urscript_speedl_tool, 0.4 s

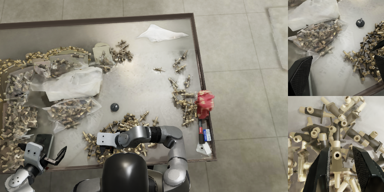R -175 945 100, -66 75 2, 3 0 100, 27. L -327 780 79, 28 60 75, 95 -3 -33, 82. Camera 985, -1 95 31, 100 1 0

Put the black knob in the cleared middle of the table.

speedl(in_tool([0.016, 0.140, -0.068, -0.27, -0.10, 0.33]), a=5) # right
rq_move(89) # right
speedl(in_tool([0.000, 0.000, 0.000, 0.00, 0.00, 0.00]), a=5) # left
rq_move(0) # left
